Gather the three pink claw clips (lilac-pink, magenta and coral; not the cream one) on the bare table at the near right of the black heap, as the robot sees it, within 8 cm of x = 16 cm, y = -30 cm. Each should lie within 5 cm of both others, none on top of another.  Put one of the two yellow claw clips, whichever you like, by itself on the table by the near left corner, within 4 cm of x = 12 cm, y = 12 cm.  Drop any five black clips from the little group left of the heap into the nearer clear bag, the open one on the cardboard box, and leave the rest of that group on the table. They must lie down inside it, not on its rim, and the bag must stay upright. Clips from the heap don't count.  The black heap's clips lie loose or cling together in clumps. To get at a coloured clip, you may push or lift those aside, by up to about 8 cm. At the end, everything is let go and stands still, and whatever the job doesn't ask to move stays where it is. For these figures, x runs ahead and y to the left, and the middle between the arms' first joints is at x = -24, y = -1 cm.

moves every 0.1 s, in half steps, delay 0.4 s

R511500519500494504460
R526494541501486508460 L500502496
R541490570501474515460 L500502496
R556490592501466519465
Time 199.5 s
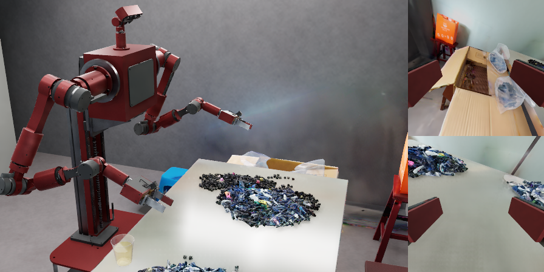C519 R466687599586541469478474406092e329679624 L560678787588534467476472407092e428692828

R565486604501462519486 L499502496
R568486611501460521500 L499502496
R568486613502460523500
R570484613502458523500
R569484615502458523500
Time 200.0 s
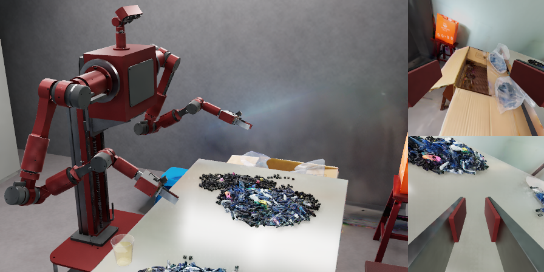C519 R475688614583554487503473404024e346685616 L560678787588534467476472407092e428692828

R567486616500458523500
R569490615500458523500
R566494614502460523500
R564500615502460523500
R564506615500458523500
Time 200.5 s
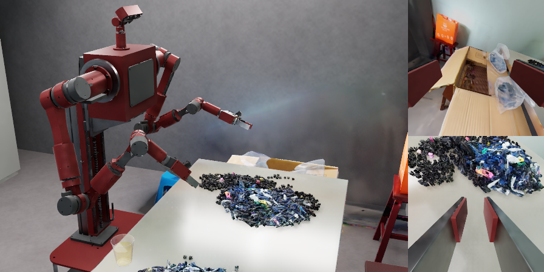C519 R492687644566573518545481413022e391688614 L560678787588534467476472407092e428692828

R559512606500468517500
R555514595500480511500
R539512571500490506500
R527506550
R514502525
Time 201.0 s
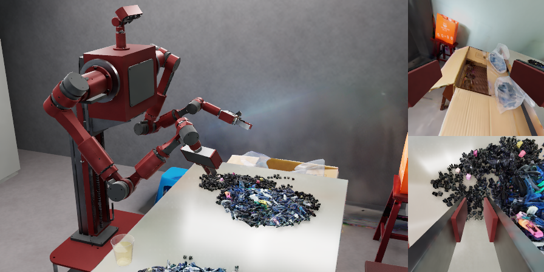C519 R509689674536585539576497436022e427679624 L560678787588534467476472407092e428692828

R505496509
R504494505
R501494504
R501496504
R503496503
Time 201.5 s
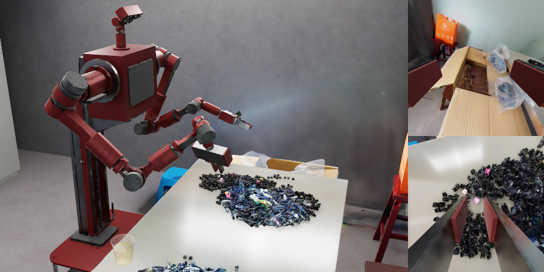C519 R516693687529586542581502441022e436674632 L560678787588534467476472407092e428692828

R503496501
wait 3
R504514505
R511528511
R511532511
R510530509
R504516505
hold
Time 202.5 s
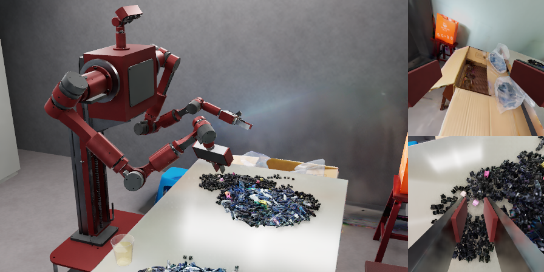C519 R518694688530586542581501441022e436674633 L560678787588534467476472407092e428692828

hold
hold
R501506504
R503514507
R503516507
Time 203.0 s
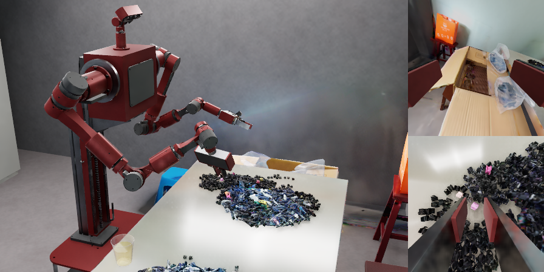C519 R519699689529586542581501441022e435675634 L560678787588534467476472407092e428692828

R502516506
R501514502
R500514500
R500510500
R500510500
R500508500500498500487
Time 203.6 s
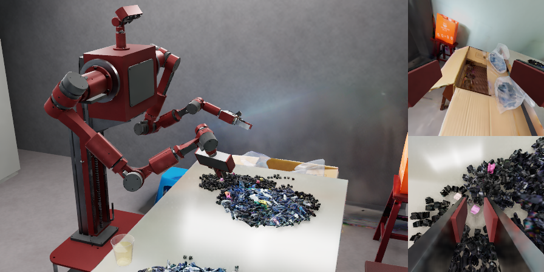C519 R520702691530586542581501441022e434676635 L560678787588534467476472407092e428692828

R497506499500498500486
R497504497
R498506494
R499494498
R499488496498500501505
